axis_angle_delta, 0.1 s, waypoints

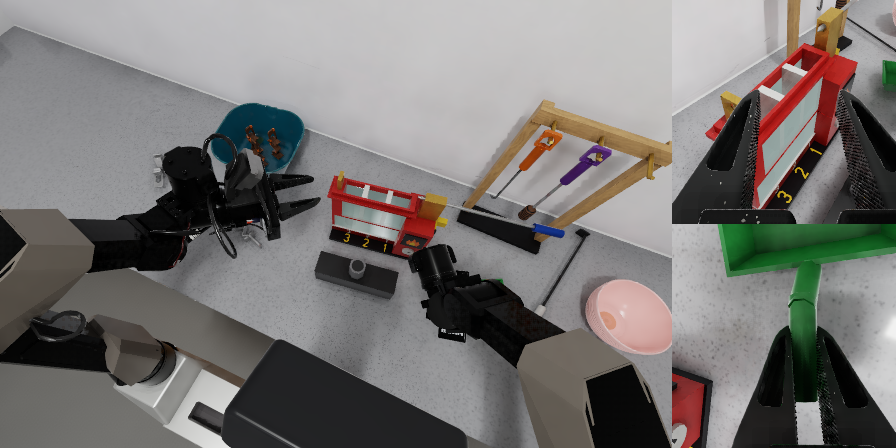R 349 -166 76, 40 -30 -87, -90 -30 -31, 14. L 354 158 279, 67 -73 -14, -73 -68 0, 40. Camera 128 4 727, 38 18 -91, 42 -91 0

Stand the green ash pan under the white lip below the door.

right position: 1.0 0.2 0.2; rotation: 0.03 -0.03 1.00 13.0; gripper: 0.0
left position: 0.0 0.0 -0.1; rotation: 0.35 0.82 0.46 0.8; gripper: 4.0
